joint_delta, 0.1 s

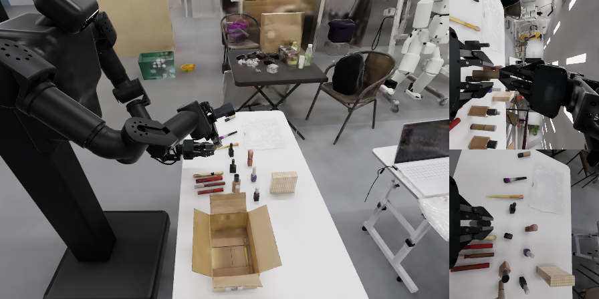R joints -58 -12 79 -78 -115 29 -60, 469 85 159, 35 22 -91, 22 -97 -14, 12. L joints -11 19 -63 -64 19 -38 53, 436 86 123, 100 0 0, 0 -100 0, 33. Camera 492 -793 860, 0 77 -64, 100 -1 0

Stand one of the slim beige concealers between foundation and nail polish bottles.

R500500500500500500500488 L514512495475490505516501
